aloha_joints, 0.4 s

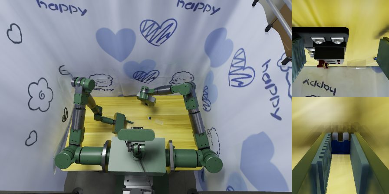R joints -147 -107 146 -84 -53 -59 -75, 490 -34 21, 9 -5 -99, -41 -91 1, 18. L joints -35 98 -107 131 -114 45 12, 280 86 22, 0 -80 -60, 100 0 0, 66. Camera -158 -47 1252, 50 2 -86, 3 -100 -1
[-0.602, 1.708, -1.875, 2.279, -1.993, 0.791, 0.201, 0.77, -2.560, -1.864, 2.550, -1.474, -0.922, -1.031, -1.308, 0.21]

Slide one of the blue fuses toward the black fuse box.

[-0.602, 1.708, -1.875, 2.279, -1.993, 0.791, 0.201, 0.77, -2.584, -1.842, 2.609, -1.463, -0.937, -1.067, -1.588, 0.04]
